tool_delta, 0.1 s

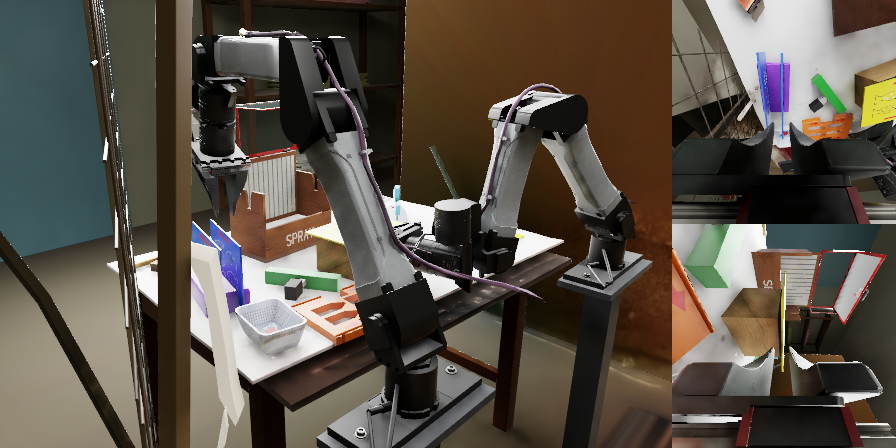R 81 343 979, -77 3 63, -3 -100 1, 23. L -192 259 899, -12 96 24, 88 0 47, 24. Camera 427, 0 31 95, 100 1 0

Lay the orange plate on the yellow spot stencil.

R509501492500503501501 L500500500500500500501
